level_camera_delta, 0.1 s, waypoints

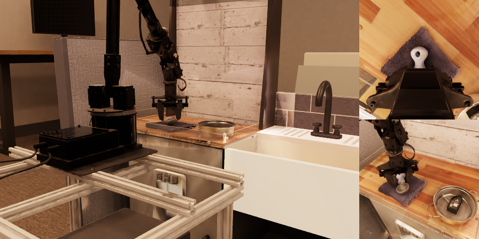R -26 171 986, 0 100 9, 100 0 2, 33. Camera 203, 0 18 98, 100 0 0

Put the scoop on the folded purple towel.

R502481502499501500501
